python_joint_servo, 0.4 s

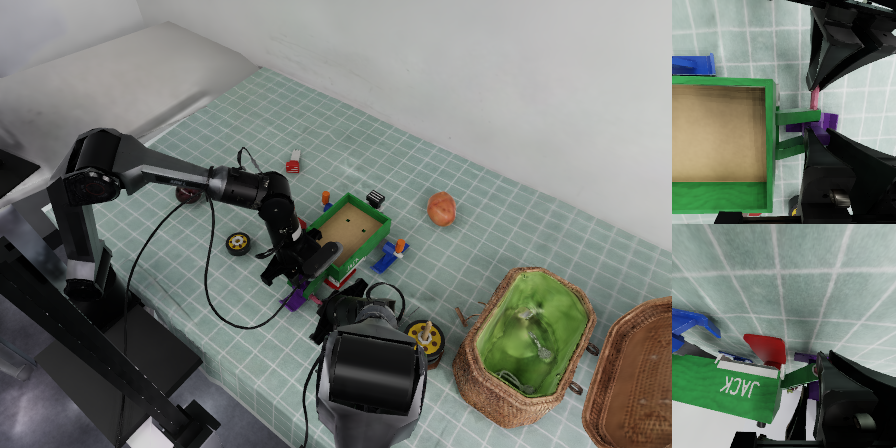R joints 28 97 -36 83 27 42, 245 -62 39, 18 60 -78, -98 5 -18, 9. L joints -46 108 -75 -8 55 52, 250 8 71, -1 -16 -99, -100 6 0, 18. Camera -67 -331 826, 49 38 -79, 61 -79 -1
right.servo_j([0.484, 1.694, -0.624, 1.442, 0.463, 0.731])
right.gripper.move(0.009)
left.servo_j([-0.800, 1.877, -1.311, -0.138, 0.961, 0.910])
left.gripper.move(0.018)

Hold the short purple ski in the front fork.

right.servo_j([0.525, 1.707, -0.642, 1.467, 0.440, 0.750])
right.gripper.move(0.000)
left.gripper.move(0.004)
